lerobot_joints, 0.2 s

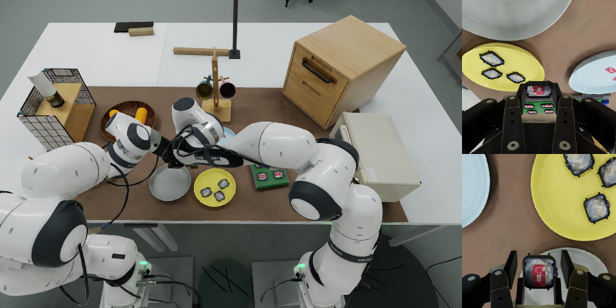R joints 48 20 3 -100 0 119 142, 393 120 111, 0 0 -100, -100 -2 0, 53. L joints -7 -16 -12 -150 -59 129 -66, 392 151 117, 1 -64 -77, 100 2 -1, 37. Camera -156 -12 1037, 53 -2 -85, -1 -100 2
{"right_j1.pos": 47.9, "right_j2.pos": 19.9, "right_j3.pos": 2.5, "right_j4.pos": -99.7, "right_j5.pos": 0.0, "right_j6.pos": 118.6, "right_j7.pos": 142.1, "right_grip.pos": 60, "left_j1.pos": -6.8, "left_j2.pos": -16.2, "left_j3.pos": -11.9, "left_j4.pos": -150.3, "left_j5.pos": -59.5, "left_j6.pos": 129.2, "left_j7.pos": -66.1, "left_grip.pos": 42}

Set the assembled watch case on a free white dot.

{"right_j1.pos": 47.9, "right_j2.pos": 19.8, "right_j3.pos": 2.5, "right_j4.pos": -99.5, "right_j5.pos": 0.2, "right_j6.pos": 118.1, "right_j7.pos": 141.9, "right_grip.pos": 60, "left_j1.pos": -6.8, "left_j2.pos": -16.2, "left_j3.pos": -11.9, "left_j4.pos": -150.3, "left_j5.pos": -59.5, "left_j6.pos": 129.2, "left_j7.pos": -66.1, "left_grip.pos": 0}
